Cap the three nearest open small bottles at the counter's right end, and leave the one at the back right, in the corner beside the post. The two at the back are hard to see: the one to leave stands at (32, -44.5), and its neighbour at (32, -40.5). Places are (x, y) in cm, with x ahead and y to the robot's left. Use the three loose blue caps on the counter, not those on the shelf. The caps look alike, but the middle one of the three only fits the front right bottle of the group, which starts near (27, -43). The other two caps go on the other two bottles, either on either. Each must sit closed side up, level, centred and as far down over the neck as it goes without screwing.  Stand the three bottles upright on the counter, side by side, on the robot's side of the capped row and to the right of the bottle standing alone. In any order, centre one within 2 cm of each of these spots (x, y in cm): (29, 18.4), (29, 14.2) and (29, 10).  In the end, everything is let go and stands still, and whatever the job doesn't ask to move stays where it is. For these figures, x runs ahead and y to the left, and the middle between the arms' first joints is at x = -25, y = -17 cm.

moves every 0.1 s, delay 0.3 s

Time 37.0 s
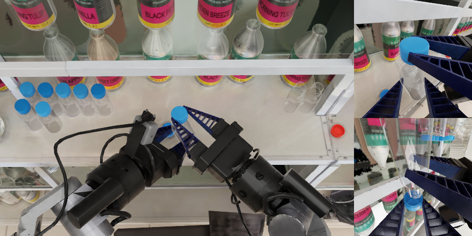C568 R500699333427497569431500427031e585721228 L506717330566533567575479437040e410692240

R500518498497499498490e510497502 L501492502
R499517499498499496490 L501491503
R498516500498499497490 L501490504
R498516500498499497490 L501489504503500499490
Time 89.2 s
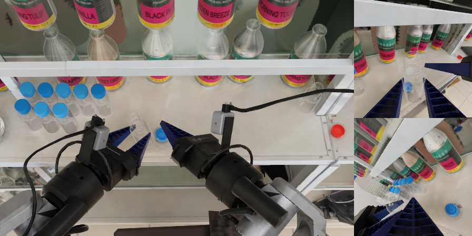C568 R492716334435524572561573531000e590715245 L483715330558531575581479446038e398675231

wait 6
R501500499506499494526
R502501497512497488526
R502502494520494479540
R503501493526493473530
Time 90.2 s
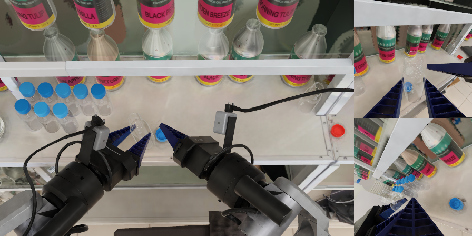C568 R492712333434521572559575532006e591715245 L483715330558531575581479446038e398675231

R502502491528492471519
R502505490528492471505
R501508493522495477500
R500511494516497483500
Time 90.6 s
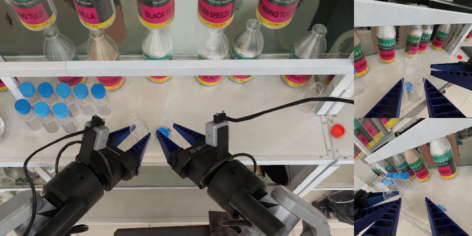C568 R494714330436522573576535556050e595712247 L483715330558531575581479446038e398675231

R499517498508499491500
R500525502501502497500
R500533506499503500500e488514481
R499536507499503500500e485514480
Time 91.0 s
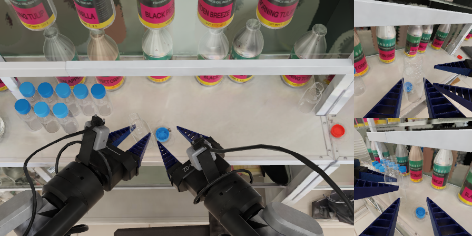C568 R495718328438520576577500564051e596712246 L483715330558531575581479446038e398675231

R501540510499503500500
R500539511500503500500
R501538511499503499500
R501534509
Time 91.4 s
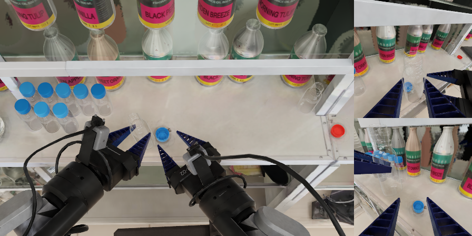C568 R494731331440520578579500561051e591716240 L483715330558531575581479446038e398675231

R501524507500502500500
R501518505
R500509502
R501504502
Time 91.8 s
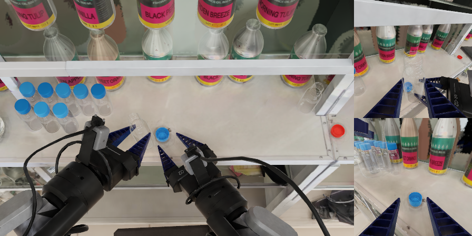C568 R495743335443520580581500558051e586719237 L483715330558531575581479446038e398675231

hold
hold
hold
hold
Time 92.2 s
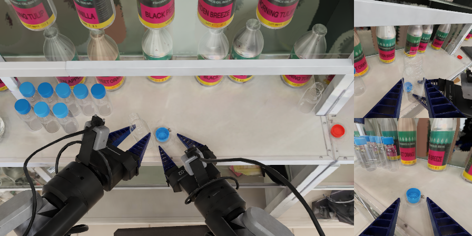C568 R495746335443520580582500558051e584720235 L483715330558531575581479446038e398675231

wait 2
R496503505
R492507510
R488509516
R486510519
R490507514
R495503509
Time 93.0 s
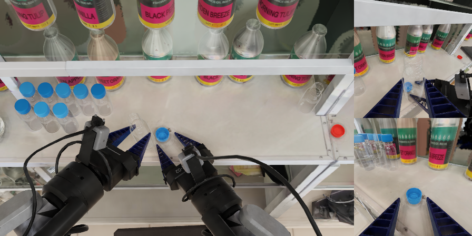C568 R492748338443521580582500558051e580720237 L483715330558531575581479446038e398675231

R498500505500500500479e500497508
R498498503500500500479e502497507
R499499501501499499486
hold
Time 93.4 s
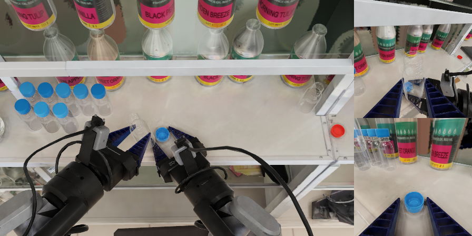C568 R490750343444521580582501557043e576720240 L483715330558531575581479446038e398675231

hold
hold
R500499501500500499468
R500499500500500499468
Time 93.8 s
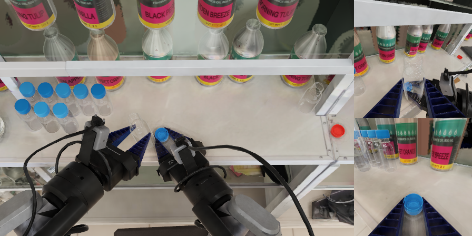C568 R489750343443520580582501558032e576719241 L483715330558531575581479446038e398675231

R500500500500500500469
R500500500500500500469
R500500500500500500469
hold
